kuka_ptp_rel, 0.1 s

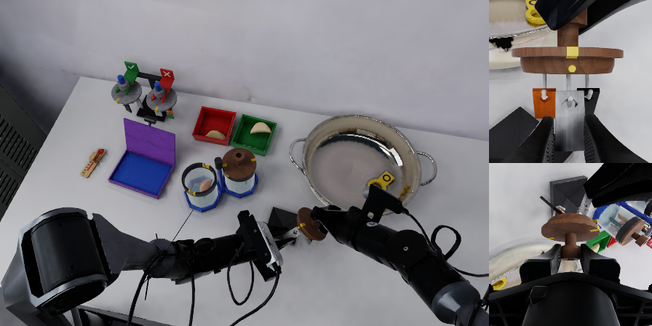R joints 21 80 -37 57 19 -14, 298 -114 114, 47 49 -74, 2 83 56, 26. L joints -49 105 -31 8 -48 -8, 250 -48 81, 49 -77 -41, -83 -55 6, 17. Camera 22 -10 796, 47 10 -88, 20 -98 0

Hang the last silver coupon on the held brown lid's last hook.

R: GRIP(0.0)
L: GRIP(10.4)
